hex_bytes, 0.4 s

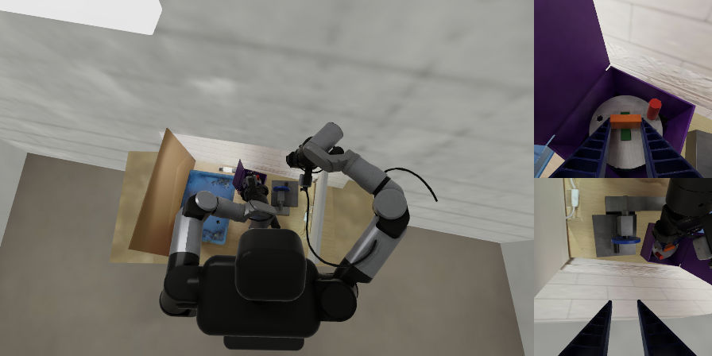R 122 1067 378, -17 99 1, -98 -17 3, 32. L -61 1293 379, -20 62 76, 97 1 25, 36. Camera 1362, 1 95 30, 100 -1 0

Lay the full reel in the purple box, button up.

800800800800800800B1980180580480E7FF7F481B
